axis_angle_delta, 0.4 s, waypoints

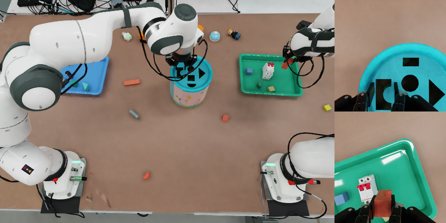R 518 -595 150, 10 -4 -99, -39 -92 0, 29. L 439 -37 215, 10 -1 -99, -2 -100 1, 38. Camera -98 3 1024, 36 2 -93, 1 -100 -2

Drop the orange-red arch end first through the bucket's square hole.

right position: -3.9 11.0 5.8; rotation: -0.01 0.05 1.00 5.5; gripper: 0.0
left position: 0.3 1.4 3.2; rotation: 0.89 -0.27 0.37 0.6; gripper: 3.7
